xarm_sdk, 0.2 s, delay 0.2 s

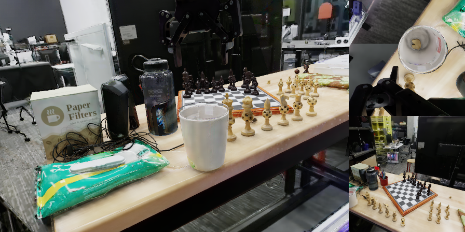R 283 318 210, -1 -1 -100, 82 57 -1, 88. Camera -72 584 266, 83 -46 -33, -51 -85 -9
arm.set_servo_cartesian([282.7, 317.8, 210.1, -179.3, 0.2, 124.4])
arm.set_gripper_position(850)

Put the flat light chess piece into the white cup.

arm.set_servo_cartesian([280.0, 317.8, 210.9, -179.8, 0.0, 125.0])
arm.set_gripper_position(848)
